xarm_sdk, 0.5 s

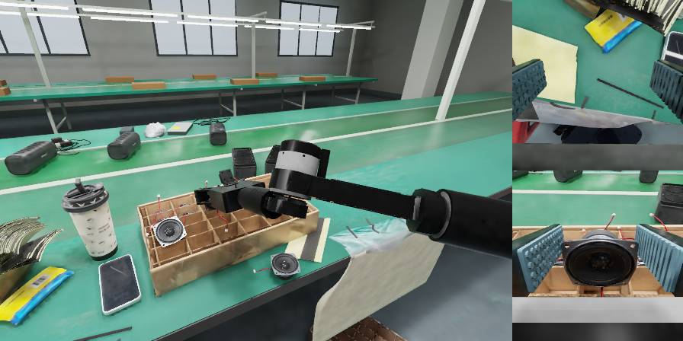R 667 112 164, 81 45 -38, 49 -87 0, 62. L 346 495 194, 28 1 -96, 63 -76 18, 84. Base. Camera 97 0 495, 90 0 -43, 0 -100 1
right.set_servo_cartesian([667.2, 111.7, 164.0, -179.3, -67.5, 28.5])
right.set_gripper_position(620)
left.set_servo_cartesian([346.3, 494.8, 194.1, 169.6, -12.8, 41.9])
left.set_gripper_position(850)
base.move(0.0, 0.0, 0.0)

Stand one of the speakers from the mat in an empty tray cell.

right.set_servo_cartesian([676.8, 111.7, 158.6, -179.5, -68.3, 28.8])
right.set_gripper_position(215)
left.set_servo_cartesian([346.2, 494.9, 193.9, 169.6, -12.7, 41.9])
